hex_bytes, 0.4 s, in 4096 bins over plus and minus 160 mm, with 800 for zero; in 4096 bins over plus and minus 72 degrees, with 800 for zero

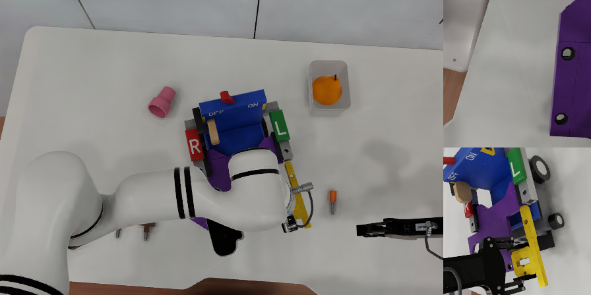R 243 714 77, -71 71 3, 71 71 -3, 17. L 121 784 124, 26 96 6, -26 1 97, 44. Camera 920, 0 95 30, 100 0 0

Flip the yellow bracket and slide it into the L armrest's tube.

8028017FB800800800B9780E80C8437FB80782EFFF
